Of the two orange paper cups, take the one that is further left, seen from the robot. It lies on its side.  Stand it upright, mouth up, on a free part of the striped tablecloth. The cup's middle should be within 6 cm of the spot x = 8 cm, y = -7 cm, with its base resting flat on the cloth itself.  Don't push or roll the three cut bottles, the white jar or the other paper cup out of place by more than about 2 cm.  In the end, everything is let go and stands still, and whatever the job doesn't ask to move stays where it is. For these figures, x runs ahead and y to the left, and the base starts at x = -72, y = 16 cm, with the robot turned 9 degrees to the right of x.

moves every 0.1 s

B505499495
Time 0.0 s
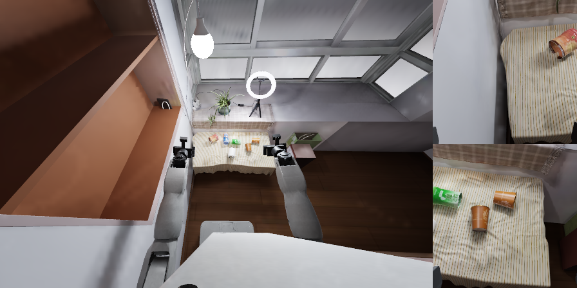C557 R588678366509559580599485500089e579652214 L442680365490559580599515501089e452652213 E500558

B510497491
B514496488
B518495486
B519495486
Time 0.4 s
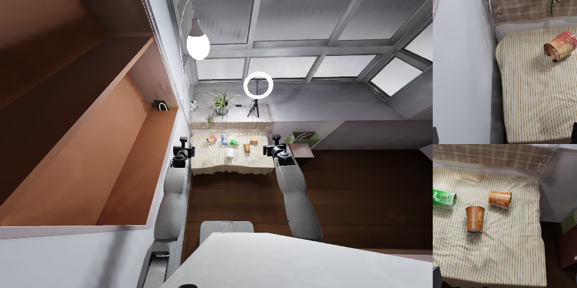C557 R588678366509559580599485500089e579652214 L441680365490559580599515501089e452652213 E500558

B519495486
B519494486
B519494486
B519494486
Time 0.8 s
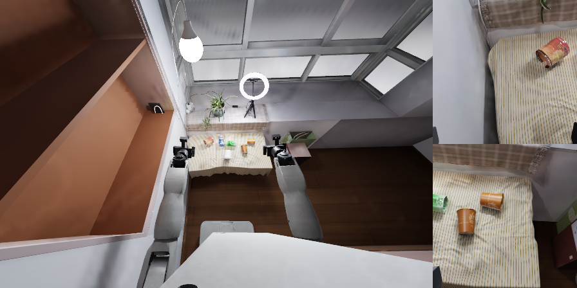C557 R588678366509559580599485500089e579652214 L441680365490559580599515501089e452652213 E500558

B520494486
B520494486
B520494486
B519494485
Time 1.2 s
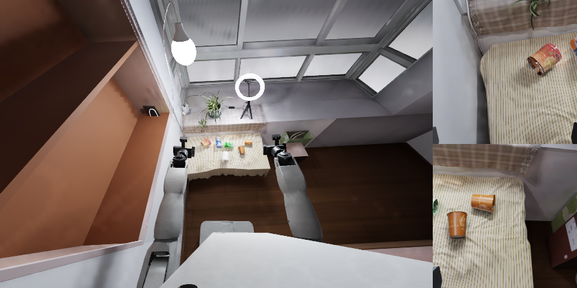C557 R588678366509559580599485500089e579652214 L441680365490559580599515501089e452652213 E500558

B519495485
B519495486
B519495486
B520494486
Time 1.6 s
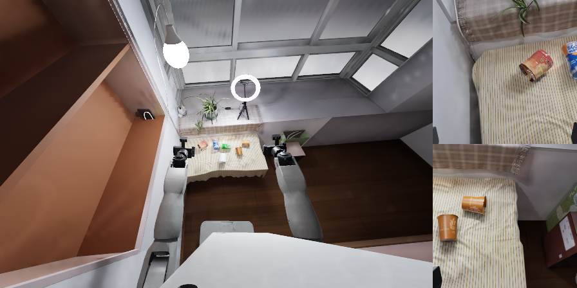C557 R588678366509559580599485500089e579652214 L441680365490559580599515501089e452652213 E500558

B520494486
B520494485
B519494486
B519494486
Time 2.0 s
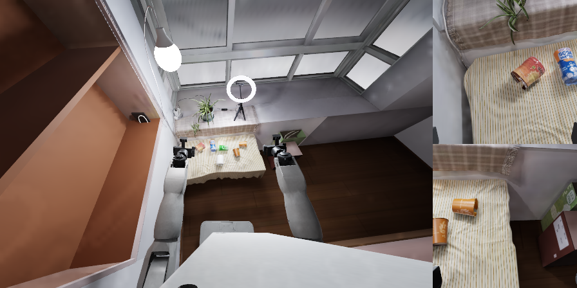C557 R588678366509559580599485500089e579652214 L441680365490559580599515501089e452652213 E500558

B519495486
B519495485
B520495485
B520494486
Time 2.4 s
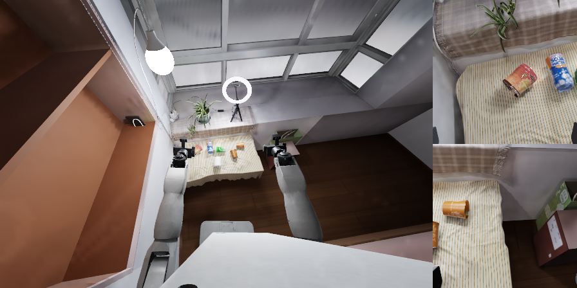C557 R588678366509559580599485500089e579652214 L441680365490559580599515501089e452652213 E500558

B520494486
B520494486
B519494486
B519495486
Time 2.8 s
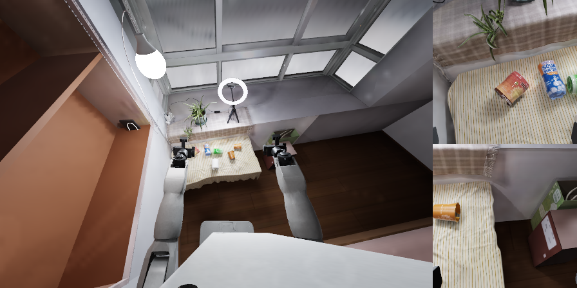C557 R588678366509559580599485500089e579652214 L441680365490559580599515501089e452652213 E500558

B519495486
B519495485
B520494485
B520494486
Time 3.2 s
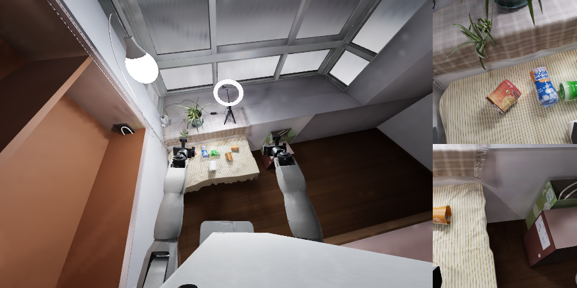C557 R588678366509559580599485500089e579652214 L441680365490559580599515501089e452652213 E500558

B520494486
B520494486
B519495485
B519495485
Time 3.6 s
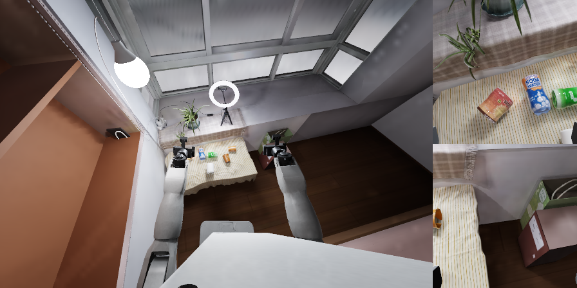C557 R588678366509559580599485500089e579652214 L441680365490559580599515501089e452652213 E500558

B519495485
B519495486
B520494486
B520494486
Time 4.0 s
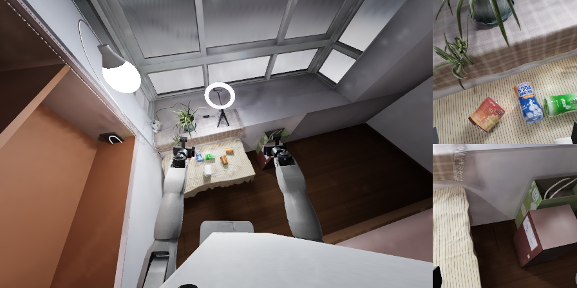C557 R588678366509559580599485500089e579652214 L441680365490559580599515501089e452652213 E500558

B520494486
B520494486
B520495486
B519495486
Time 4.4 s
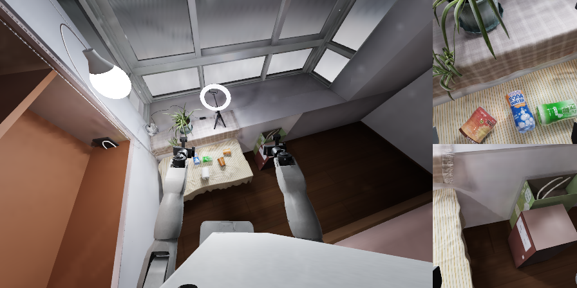C557 R588678366509559580599485500089e579652214 L441680365490559580599515501089e452652213 E500558

B519495486
B519495486
B519495486
B520495486
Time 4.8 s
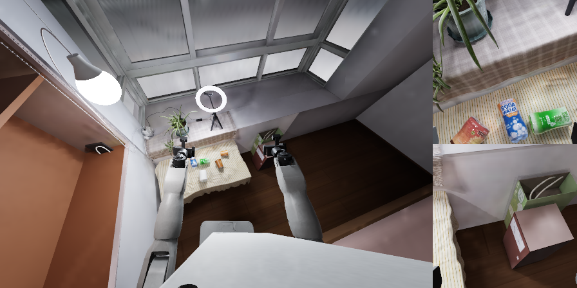C557 R588678366509559580599485500089e579652214 L441680365490559580599515501089e452652213 E500558

B520494486
B520494486
B520494486
B520495485
